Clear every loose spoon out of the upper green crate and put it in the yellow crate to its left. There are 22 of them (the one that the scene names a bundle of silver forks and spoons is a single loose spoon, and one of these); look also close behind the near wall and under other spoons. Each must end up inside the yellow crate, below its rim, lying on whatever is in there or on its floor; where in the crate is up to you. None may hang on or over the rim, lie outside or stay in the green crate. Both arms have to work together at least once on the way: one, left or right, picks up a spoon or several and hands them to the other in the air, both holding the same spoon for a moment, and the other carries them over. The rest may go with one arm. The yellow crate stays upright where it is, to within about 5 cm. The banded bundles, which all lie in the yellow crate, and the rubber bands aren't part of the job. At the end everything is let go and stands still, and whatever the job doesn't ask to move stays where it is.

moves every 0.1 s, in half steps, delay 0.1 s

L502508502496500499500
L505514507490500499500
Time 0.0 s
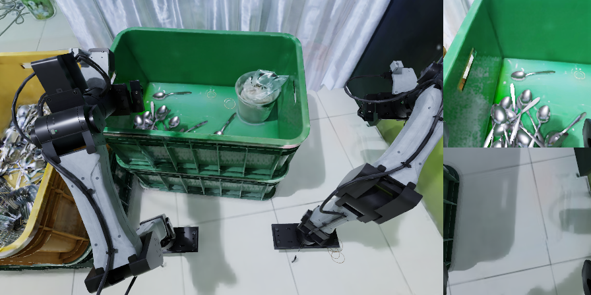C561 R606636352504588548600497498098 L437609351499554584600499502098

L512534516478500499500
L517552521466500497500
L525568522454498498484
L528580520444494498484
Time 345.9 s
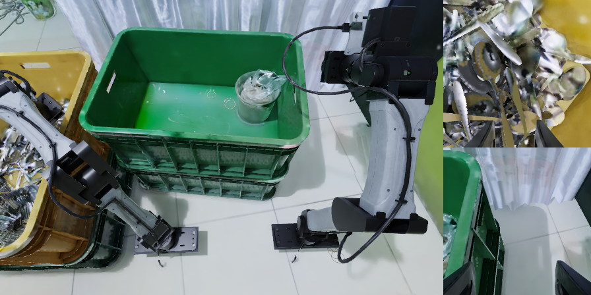C561 R569606366507561579600499493059 L371646359482586547569476569033

L512368423502486547517
L522386426500486542511
L526412439497486536512
L527436449496488530507
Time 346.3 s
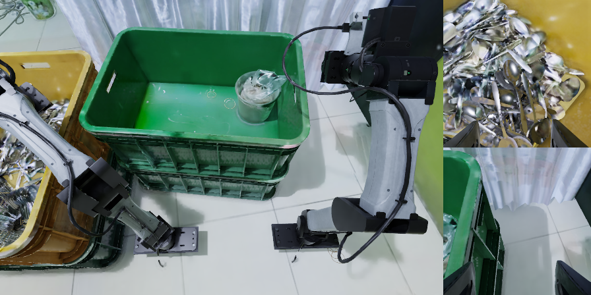C561 R569606366507561579600499493059 L374623348458576550568490572056

L519462464493490519500
L510476473494492513500
L498488482495492509500
L498490486497494508500
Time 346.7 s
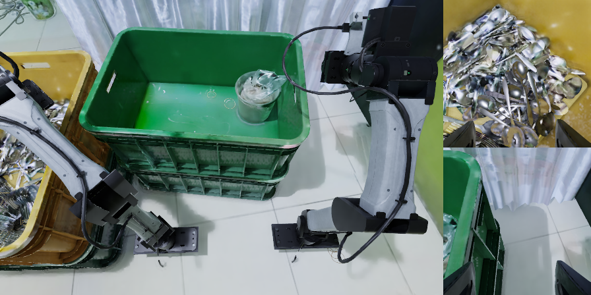C561 R569606366507561579600499493059 L377619345452573548567496574059

L498490488499494506500
L500488488499496506500
L497488490499496506500
L497488490499496506500
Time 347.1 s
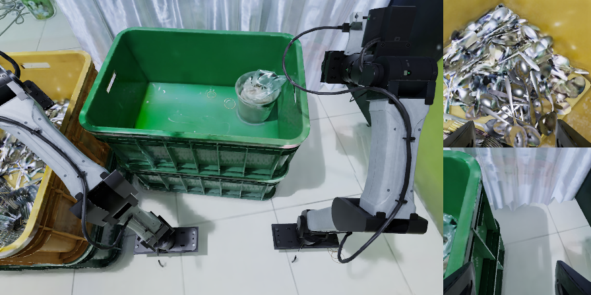C561 R569606366507561579600499493059 L377619345451574547567497575059

L499488492
L501490494
L500494498
hold
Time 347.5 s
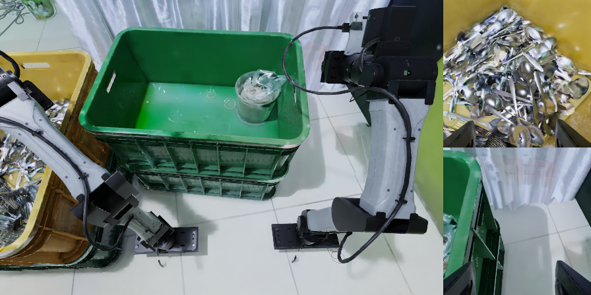C561 R569606366507561579600499493059 L377618343449573546566499576059

hold
hold
hold
hold
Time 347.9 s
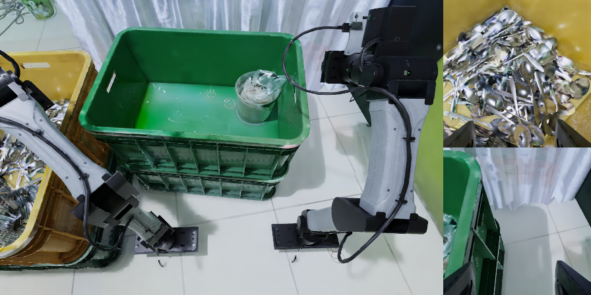C561 R569606366507561579600499493059 L377617343448573545565499576059

hold
hold
hold
hold
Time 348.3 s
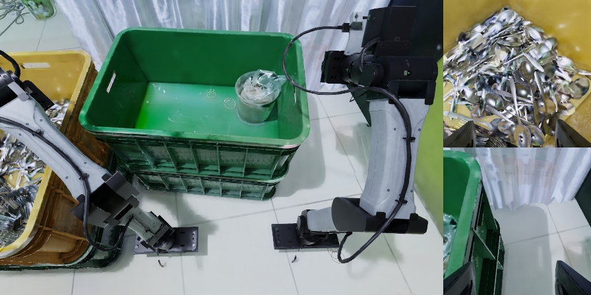C561 R569606366507561579600499493059 L377617343448573545565499576059

hold
hold
hold
hold
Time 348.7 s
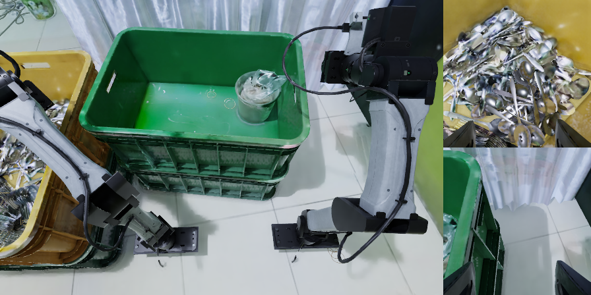C561 R569606366507561579600499493059 L377617343448573545565499576059

done
